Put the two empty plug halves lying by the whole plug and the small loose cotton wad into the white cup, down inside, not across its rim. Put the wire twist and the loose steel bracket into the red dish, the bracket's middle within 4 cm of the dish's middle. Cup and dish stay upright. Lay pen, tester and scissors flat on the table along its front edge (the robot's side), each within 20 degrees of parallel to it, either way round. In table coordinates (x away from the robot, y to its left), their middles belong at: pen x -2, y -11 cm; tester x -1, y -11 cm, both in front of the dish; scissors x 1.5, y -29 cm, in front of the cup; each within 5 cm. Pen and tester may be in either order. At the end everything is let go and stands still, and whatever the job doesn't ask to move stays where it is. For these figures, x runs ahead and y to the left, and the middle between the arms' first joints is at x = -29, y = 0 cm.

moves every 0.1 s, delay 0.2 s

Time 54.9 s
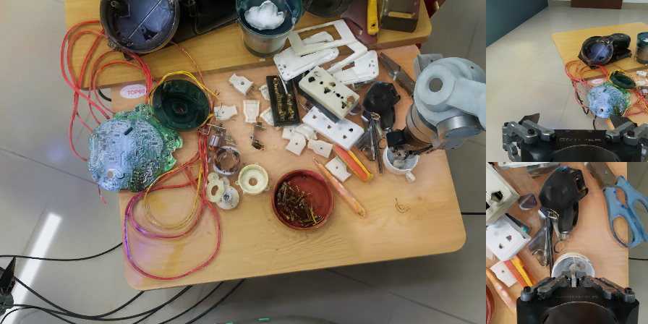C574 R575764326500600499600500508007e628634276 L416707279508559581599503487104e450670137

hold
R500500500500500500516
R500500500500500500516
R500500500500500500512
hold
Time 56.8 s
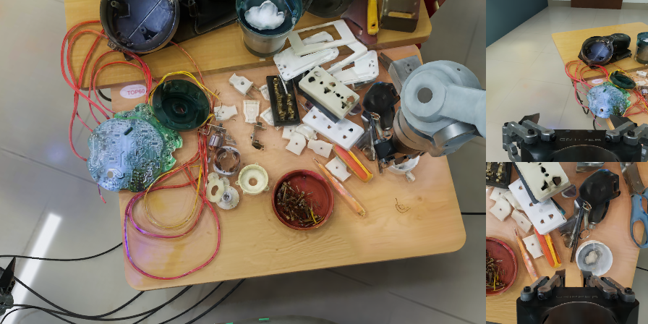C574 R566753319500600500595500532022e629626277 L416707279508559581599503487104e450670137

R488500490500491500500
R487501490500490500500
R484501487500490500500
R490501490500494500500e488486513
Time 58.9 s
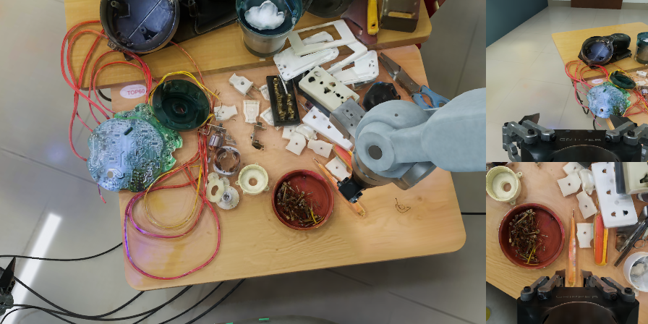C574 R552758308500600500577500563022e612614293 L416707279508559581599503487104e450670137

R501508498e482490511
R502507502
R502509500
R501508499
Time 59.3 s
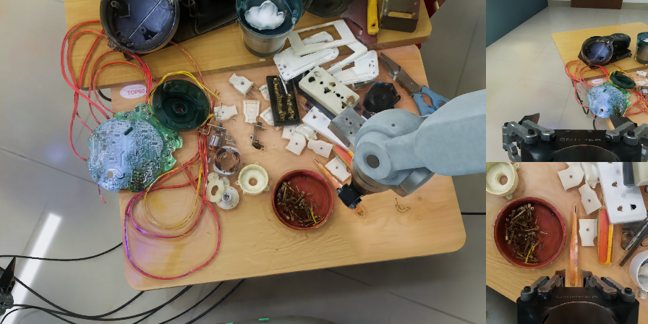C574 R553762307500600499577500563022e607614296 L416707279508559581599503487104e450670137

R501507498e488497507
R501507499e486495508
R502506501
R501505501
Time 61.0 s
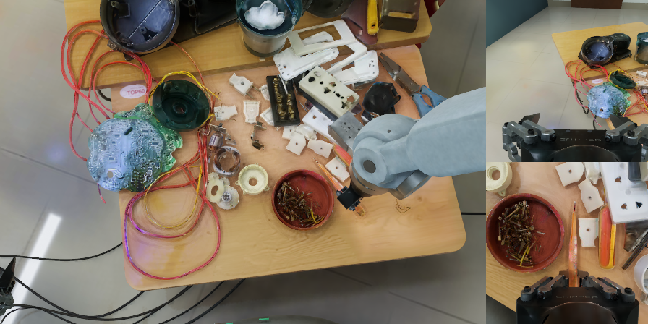C574 R553767307500600499577500564012e602614298 L416707279508559581599503487104e450670137

R501500500500500500488
R500500500500500500488
R500488500
R501475500
R497473499501492500490
R494477495501483500490
R489484488499481500490e482477506
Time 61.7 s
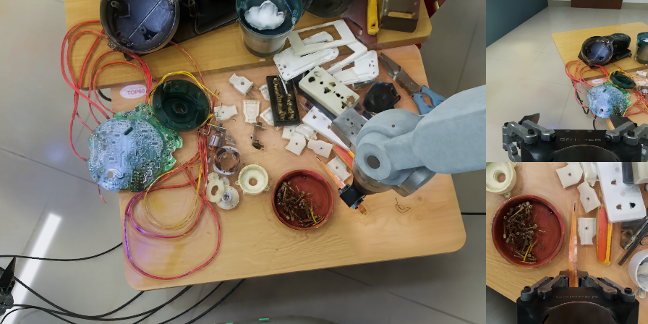C574 R553761307501600499576500566012e603610298 L416707279508559581599503487104e450670137

R486489486500481500490e474478510
R485493485500480500490
R485496482499481500490
R485498483500481500490
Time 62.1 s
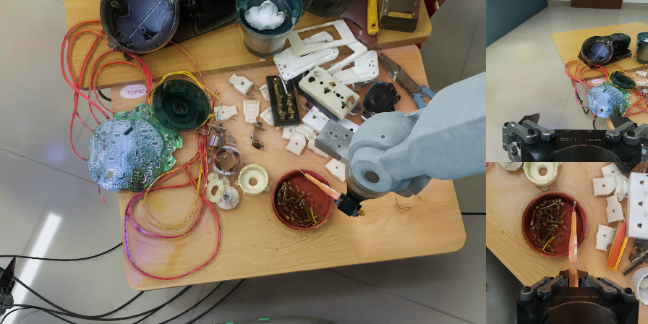C574 R549756302501600500555500584012e597603300 L416707279508559581599503487104e450670137

R485499483500481500490e467490509
R485501482500481500490e462490510
R486503485500480500490
R488508485499481500490
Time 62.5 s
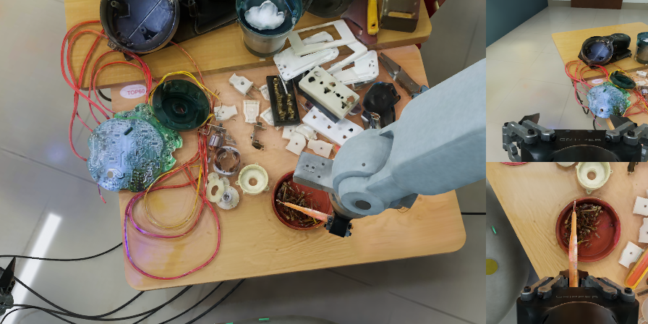C574 R542755295500600500529500596012e587600303 L416707279508559581599503487104e450670137

R488512486500482500490
R494509491500489500490
R497510496500491500490
R498512499500489500490
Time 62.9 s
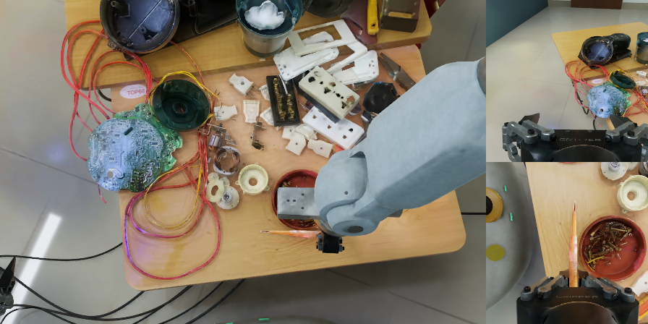C574 R537758290501600500503500600012e576601306 L416707279508559581599503487104e450670137

R498512497500490500490
R499509499500493500490
R499507499500497500490e504509501
R499506501e508510500
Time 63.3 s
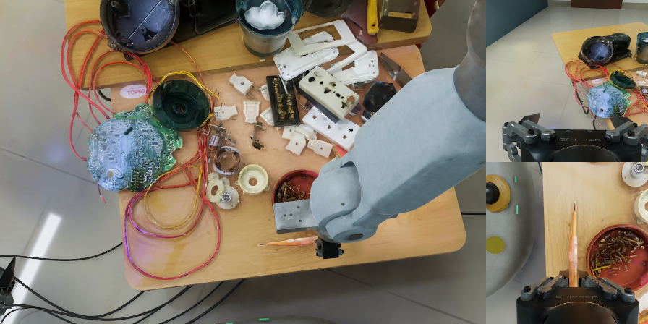C574 R537763289500600500489500599012e572604307 L416707279508559581599503487104e450670137

R499506501
R499506502
R500506501
R499506501
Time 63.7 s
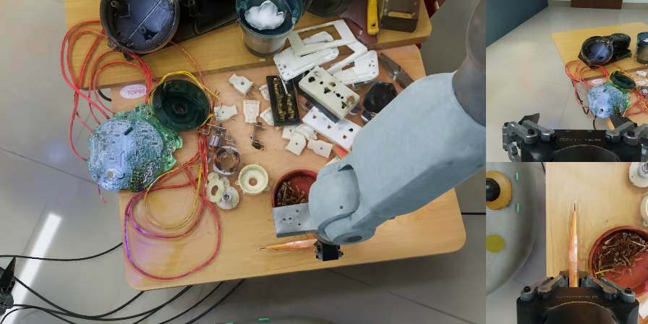C574 R537765288501600500488500599012e573607307 L416707279508559581599503487104e450670137

R499504501
R499502502
hold
hold
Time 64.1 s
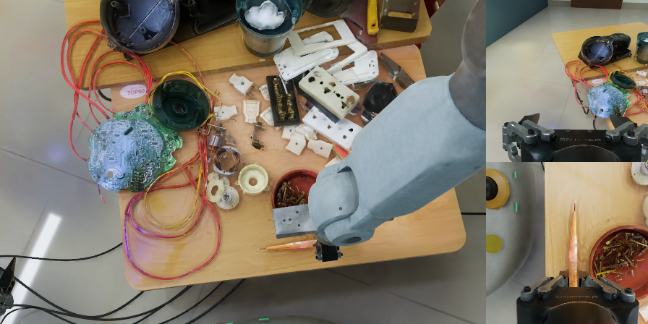C574 R537767288501600500488500599012e572609307 L416707279508559581599503487104e450670137

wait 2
R499500500500500500514
R500500500500500500509
R500500500500500500507
hold
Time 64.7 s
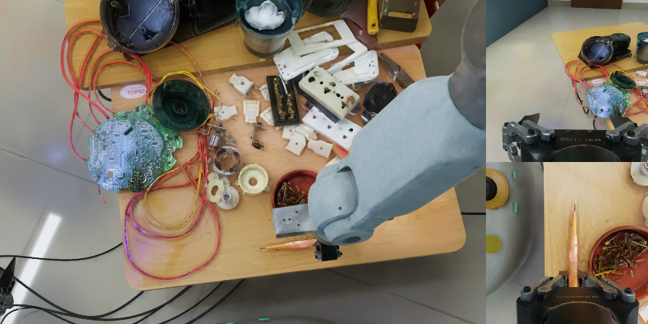C574 R537767289501600500488500599017e572609307 L416707279508559581599503487104e450670137

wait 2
R500489500
R500478500
R513474505500508500500
R526476509500516500500
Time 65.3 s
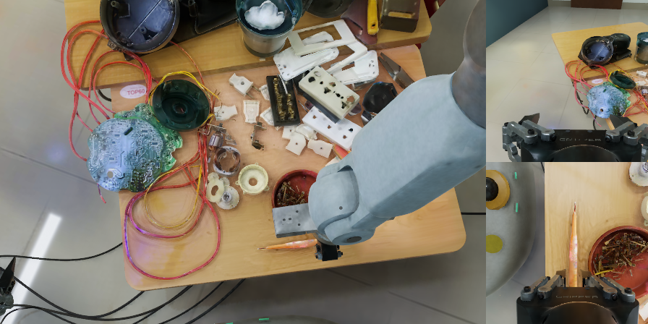C574 R537764289501600500488500599020e574607307 L416707279508559581599503487104e450670137

R534486512500517500500
R533494513500515500500
R527498509500512500500
R526499512500512500500
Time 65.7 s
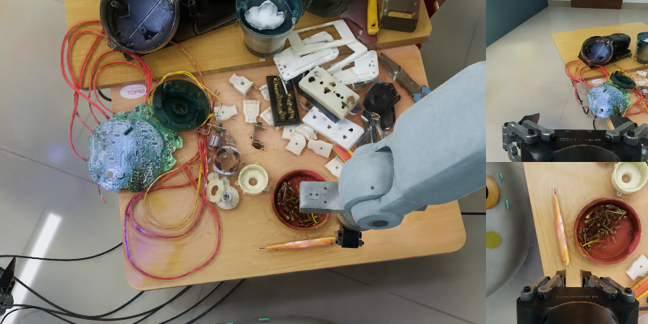C574 R547757293500600500508500600020e585599303 L416707279508559581599503487104e450670137

R530499513500514500500e520493491
R527499513501512499500e515493493
R526499511500511499500
R525499510500512500500
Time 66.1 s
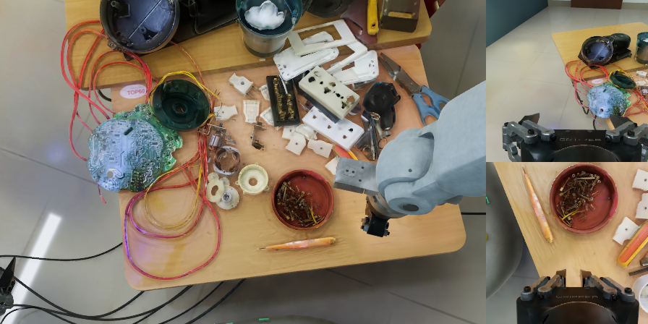C574 R558757297500600500526500597020e594597300 L416707279508559581599503487104e450670137

R524499511501511500500
R516499508500507500500
R512499506500507500500
R511500506500507500500
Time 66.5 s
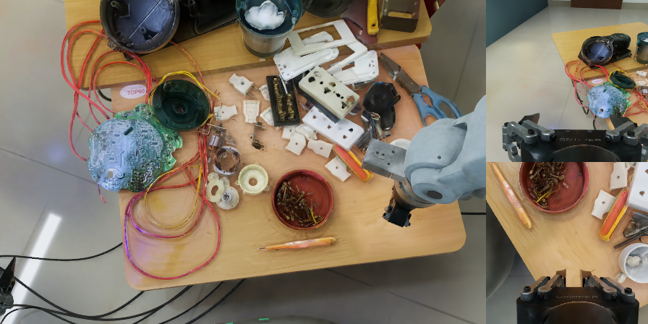C574 R567757300501600499540500592020e601597297 L416707279508559581599503487104e450670137

R511501505500506500500
R509500505500505500500
R507500503500504500500
R506500503501503500500
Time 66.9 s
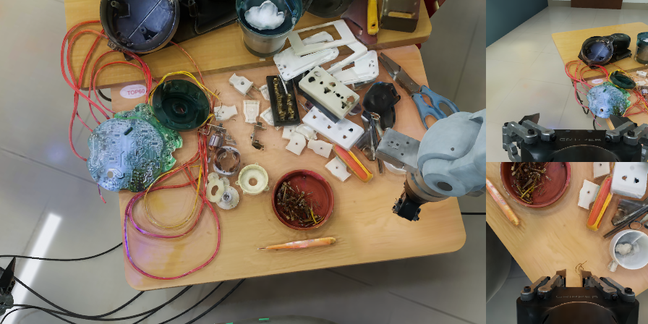C574 R572758302501600499548500588020e604597295 L416707279508559581599503487104e450670137

R506500503501503501500
R506500503500504501500
R506500504500504500500e499498500
R503499503e497498501
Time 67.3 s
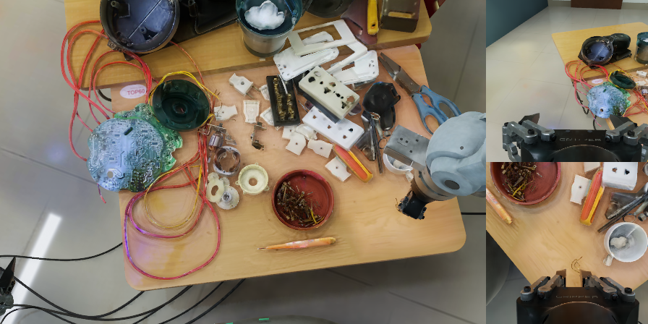C574 R574758303500600500552500585020e606597294 L416707279508559581599503487104e450670137

R501499502
hold
hold
hold
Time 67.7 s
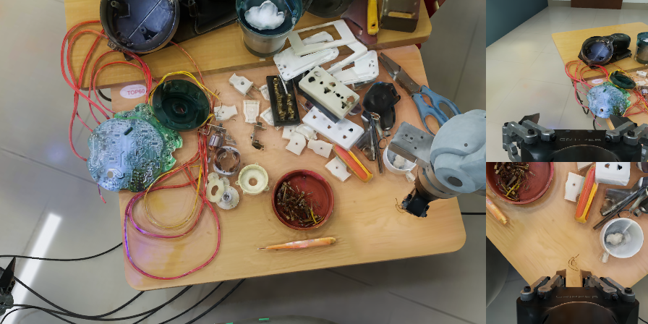C574 R575758304500600500554500584020e606597294 L416707279508559581599503487104e450670137

hold
R499507501
R499513500500499500500
R500513498
R500511499
R499510500
R500509500
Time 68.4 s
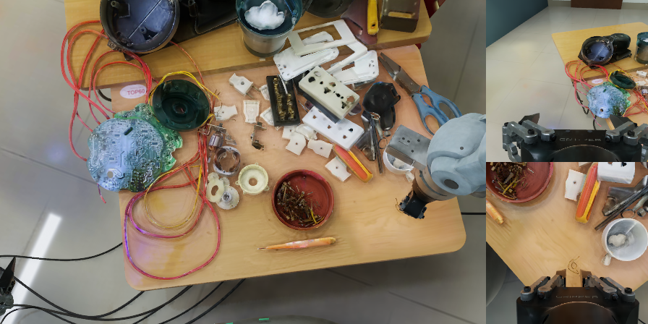C574 R575762304500600500554500584020e605600295 L416707279508559581599503487104e450670137

R500508500
R500507500
R499506500
R500506500
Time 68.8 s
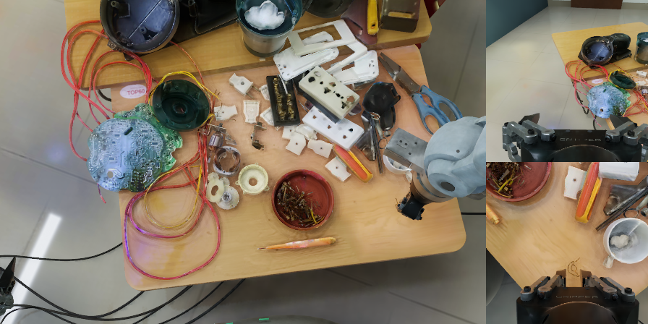C574 R575765304500600500554500584020e604603296 L416707279508559581599503487104e450670137

R500506500
R500504499
R499502499
hold
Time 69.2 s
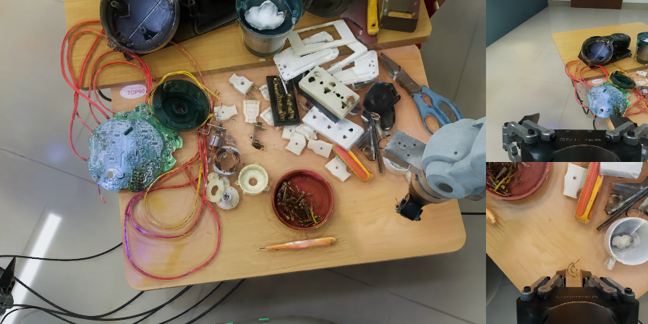C574 R575767304500600500554500584020e603605297 L416707279508559581599503487104e450670137

hold
R499501499500499500487
R499501499500499500487
R500501500500500500491
R500501500500500500494
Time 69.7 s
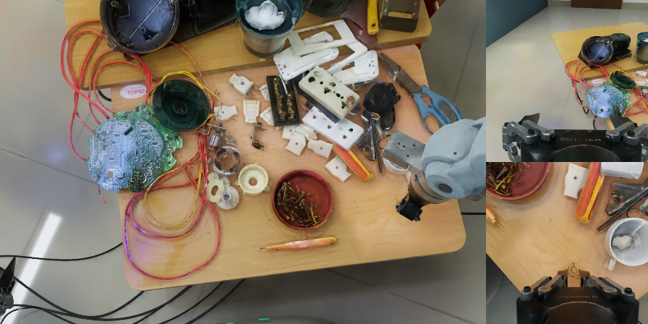C574 R575767304500600500553500585015e603605297 L416707279508559581599503487104e450670137

R500501500500500500494
R500500500500500500494
R500500500
R500501500
R500501500
R500500500
R500488500
R500476500
R487472502500508500490
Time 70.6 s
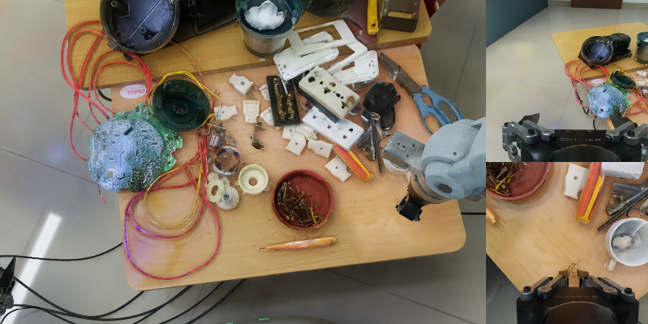C574 R575767304501600500553500585014e603604297 L416707279508559581599503487104e450670137

R475476501499515500490
R465485503500516501490
R463493505500515501490
R475498501500509501490
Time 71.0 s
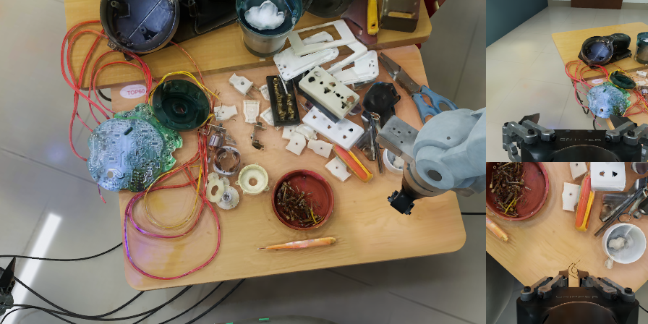C574 R569758305501600499566500575014e604599295 L416707279508559581599503487104e450670137

R476500502500510500490
R469500502499515500490
R473500504500509501490
R476501504501509500490
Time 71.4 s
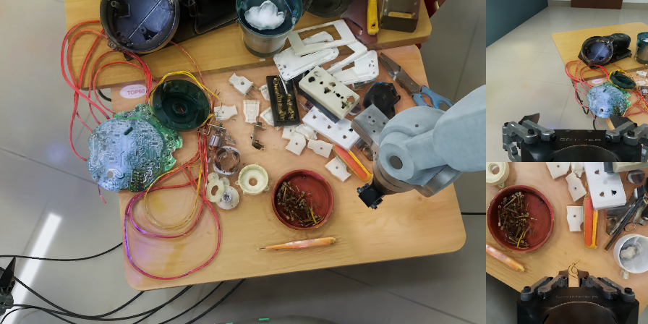C574 R557757306501600499580500561014e601601297 L416707279508559581599503487104e450670137

R472501503500513500490
R474500503500509501490
R482505504501508500490
R484508503500509500490e496517504
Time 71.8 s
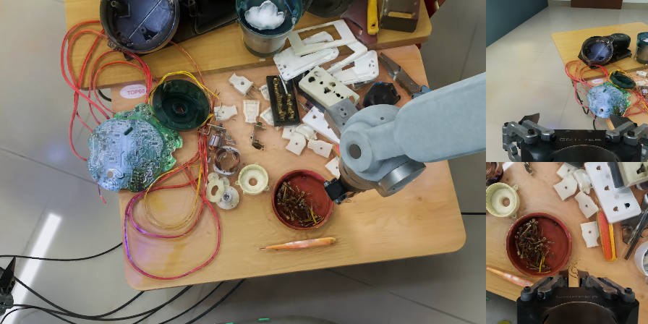C574 R546757307500600499588500547014e596605300 L416707279508559581599503487104e450670137

R485508501500508500490e499518502
R488507502500507500490
R490505501500505500490
R495505502
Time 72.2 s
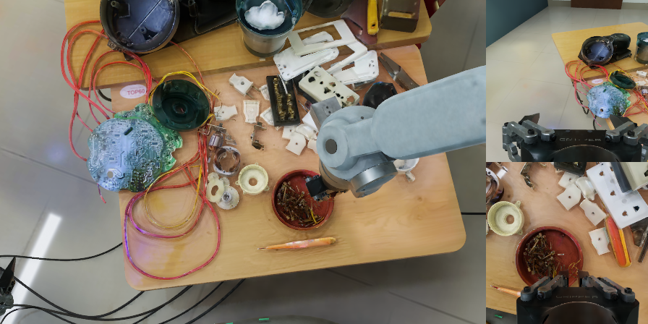C574 R540760308500600499593500536014e594610302 L416707279508559581599503487104e450670137

R499506501e506511498
R500506500e508512497
R500506500
R500506500
